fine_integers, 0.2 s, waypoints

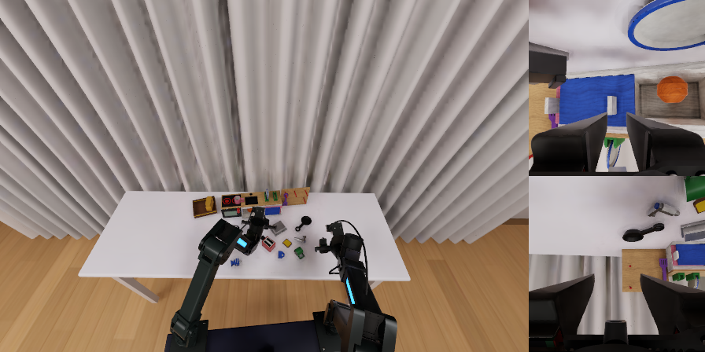R 295 -308 154, 77 1 -64, -1 100 0, 50. L 486 -27 62, 87 -25 -42, 27 96 1, 18. Camera -112 -5 1016, 68 -4 -73, -6 -100 0
29497,-30819,15391,-166,22682,59,5008,48559,-2705,6197,2815,19860,-1725,1781

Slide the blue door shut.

29499,-30826,15393,-144,22676,76,5142,48521,-3253,6073,2729,19880,-1730,1724
